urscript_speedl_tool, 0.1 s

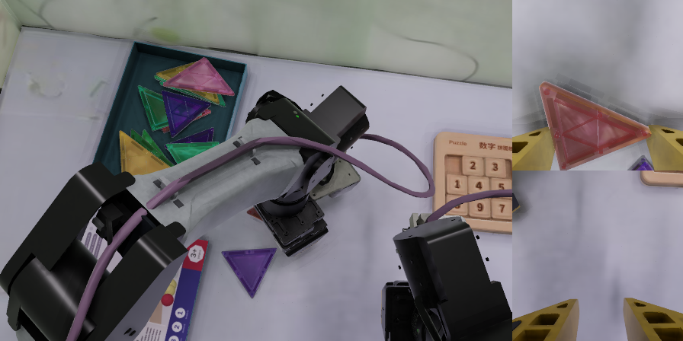R 172 690 109, 1 94 34, 100 0 -2, 30. L 32 803 241, -1 100 0, 54 0 -84, 61. Camera 817, 0 94 35, 100 0 0

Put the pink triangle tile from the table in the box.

speedl(in_tool([0.000, 0.000, 0.000, 0.00, 0.00, 0.00]), a=5) # right
rq_move(173) # right
speedl(in_tool([0.007, -0.004, 0.002, 0.03, 0.06, 0.00]), a=5) # left
rq_move(110) # left
